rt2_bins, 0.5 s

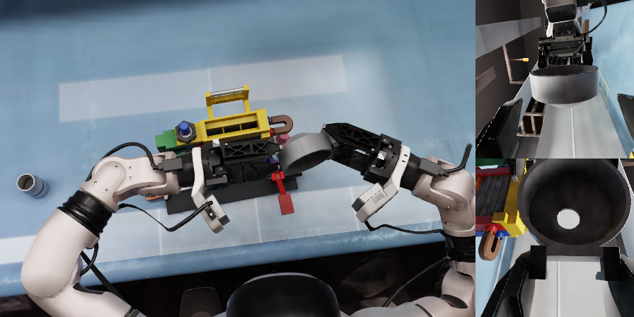R 283 -111 327, 50 87 -4, 8 -1 100, 51. L 261 -28 323, 5 -100 5, -3 -5 -100, 81. Camera 86 37 952, 28 -3 -96, -10 -100 0

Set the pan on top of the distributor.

0 127 135 127 119 120 140 224 128 128 128 128 128 128 4
